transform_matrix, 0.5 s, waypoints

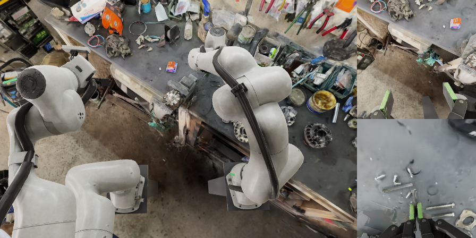R 599 -154 44, -1 0 -100, -13 -99 0, 7. L 354 354 401, 50 -1 -87, -2 -100 0, 87. Camera -45 32 1088, 33 0 -94, -3 -100 -1
right matrix: 0.992 -0.125 -0.005 0.599 -0.125 -0.992 -0.004 -0.154 -0.005 0.005 -1.000 0.044; gripper: 0.007
left matrix: 0.868 -0.020 0.496 0.354 -0.019 -1.000 -0.008 0.354 0.496 -0.003 -0.868 0.401; gripper: 0.087

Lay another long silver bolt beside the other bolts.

right matrix: 0.524 -0.852 -0.002 0.588 -0.852 -0.524 0.004 -0.164 -0.005 0.000 -1.000 0.045; gripper: 0.000
